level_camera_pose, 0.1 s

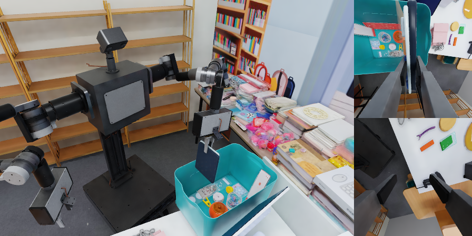R -387 696 418, 0 100 0, 3 0 -100, 54. L 125 588 638, -8 98 -19, -84 -17 -51, 12. Base. Camera 997, 0 56 83, 100 0 0
R403674354500600500503500400054 L531647409492598481416483449012 B500500500

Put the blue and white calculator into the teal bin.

L531647409492598481416483449000 B507496489
